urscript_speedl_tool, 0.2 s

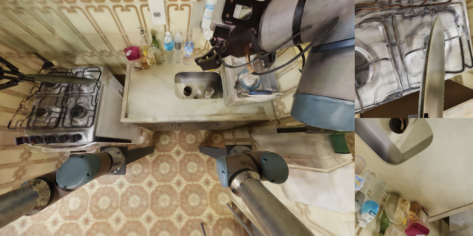R 89 262 284, -47 74 48, -60 13 -79, 77. L -660 393 275, 21 93 31, 21 -35 91, 7. Camera 857, 1 97 24, 100 -1 0

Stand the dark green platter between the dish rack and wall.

speedl(in_tool([-0.182, 0.131, 0.172, -0.33, -0.23, -0.65]), a=5) # right
rq_move(29) # right
speedl(in_tool([-0.205, 0.154, 0.076, 0.07, -0.86, 0.21]), a=5) # left
rq_move(254) # left
